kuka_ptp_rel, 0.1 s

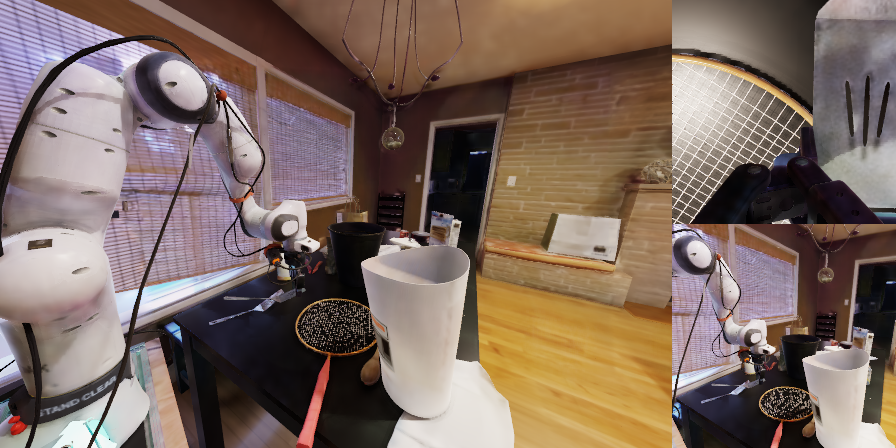R joints 6 17 4 -135 -4 152 34, 507 95 87, 0 0 -100, 34 94 0, 54. Camera 87 -524 510, 70 69 -21, 70 -71 1

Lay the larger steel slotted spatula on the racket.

PTP_REL {A1 -0.05, A2 0.00, A3 0.04, A4 -0.03, A5 -0.05, A6 0.04, A7 0.03}
GRIP(14.3)
